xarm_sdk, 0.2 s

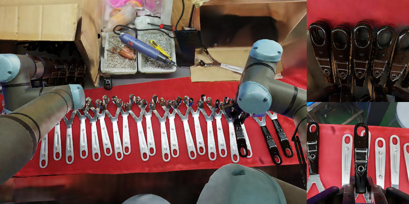R 404 -287 67, -30 -3 -95, -10 99 0, 24. L 614 385 53, 50 -10 -86, -2 99 -12, 30. Camera 147 8 892, 36 1 -93, 2 -100 0
right.set_servo_cartesian([403.8, -286.9, 66.5, -180.0, -17.8, -174.2])
right.set_gripper_position(235)
left.set_servo_cartesian([614.1, 385.0, 53.3, -171.9, 29.4, -175.0])
left.set_gripper_position(294)

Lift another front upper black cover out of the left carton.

right.set_servo_cartesian([405.2, -294.3, 59.2, -180.0, -17.8, -174.2])
right.set_gripper_position(3)
left.set_servo_cartesian([614.9, 384.5, 49.7, -171.9, 29.5, -174.9])
left.set_gripper_position(300)
